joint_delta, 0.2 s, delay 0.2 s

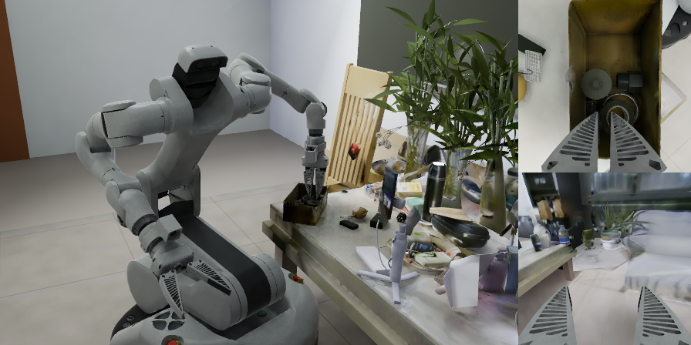R joints -126 9 8 -163 2 -18 10, 336 -267 174, 93 -2 -38, -2 -100 0, 119. L joints 152 24 -66 -101 4 -30 -56, -111 611 50, 8 -8 -99, -88 -48 -4, 18. Base. Camera 1149 -856 846, -69 64 -34, 68 73 0

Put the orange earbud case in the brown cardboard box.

L526493470483462497472509
